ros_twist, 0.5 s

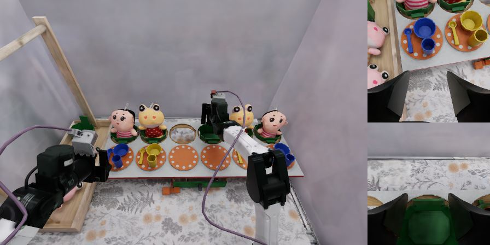R 601 -190 176, 91 0 -41, 0 -100 0, 66. L 271 246 257, 85 -14 -51, -16 -99 1, 64. Camera -68 -24 810, 70 -3 -71, -1 -100 3

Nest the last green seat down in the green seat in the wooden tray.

right_twist: {linear: {x: 0.001, y: 0.000, z: 0.000}, angular: {x: 0.00, y: -0.01, z: -0.01}}
right_gripper: {position: 0.013}
left_twist: {linear: {x: 0.000, y: 0.000, z: 0.000}, angular: {x: 0.00, y: 0.00, z: 0.00}}
left_gripper: {position: 0.064}
